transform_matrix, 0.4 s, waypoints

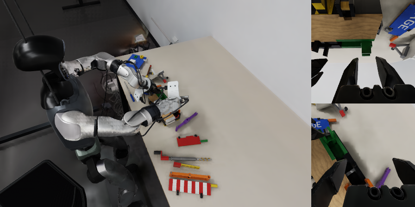R 456 -42 101, 52 56 -64, 84 -48 26, 81. L 399 66 93, 71 8 -70, -11 99 1, 30. Camera 117 -545 792, 26 58 -77, 92 -40 0
right matrix: 0.166 0.839 0.519 0.456 0.672 -0.481 0.562 -0.042 0.721 0.255 -0.644 0.101; gripper: 0.081
left matrix: -0.701 -0.105 0.706 0.399 -0.065 0.994 0.084 0.066 -0.711 0.013 -0.703 0.093; gripper: 0.030

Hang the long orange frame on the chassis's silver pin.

right matrix: 0.165 0.833 0.527 0.456 0.665 -0.489 0.564 -0.042 0.728 0.257 -0.635 0.101; gripper: 0.082
left matrix: -0.691 -0.100 0.715 0.394 -0.070 0.995 0.072 0.062 -0.719 -0.001 -0.695 0.099
